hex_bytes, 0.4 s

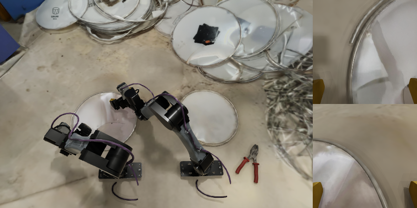R -197 947 544, -66 42 63, 72 12 68, 92. L -375 918 290, -21 85 48, 62 -26 74, 92. Camera 966, 1 89 46, 100 -1 0

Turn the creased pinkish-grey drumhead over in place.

7AC8058447F67E87FD0007E37F48467EC7F37FE006
